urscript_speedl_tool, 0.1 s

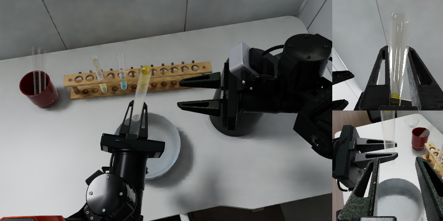R 33 423 237, -98 18 12, 12 3 99, 35. L -53 477 239, 9 -4 100, -98 -18 8, 17. Camera 756, 0 90 44, 100 0 0

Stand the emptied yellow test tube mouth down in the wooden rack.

speedl(in_tool([0.015, -0.008, 0.025, 0.05, 0.04, -0.03]), a=5) # right
rq_move(157) # right
speedl(in_tool([0.000, 0.000, 0.000, 0.00, 0.00, 0.00]), a=5) # left
rq_move(249) # left
